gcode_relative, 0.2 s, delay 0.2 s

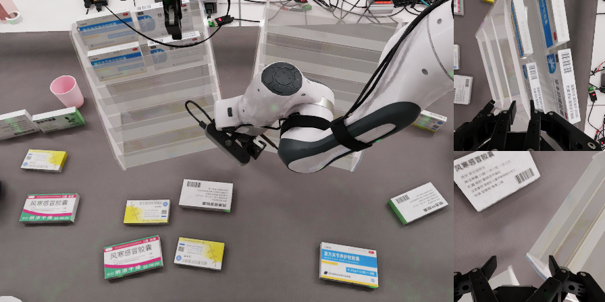R 449 16 54, 22 28 -94, 57 74 35, 88. L 583 131 325, 15 6 -99, 99 6 15, 28. Camera -23 2 799, 52 3 -86, 0 -100 -4

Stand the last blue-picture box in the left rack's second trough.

T1 G91 G1 X0.3 Y-1.4 Z14.8 A-0.1 B0.8 C-0.9 S88.2
T2 G91 G1 X-9.1 Y-2.8 Z-2.7 A-0.1 B1.8 C-6.5 S28.1
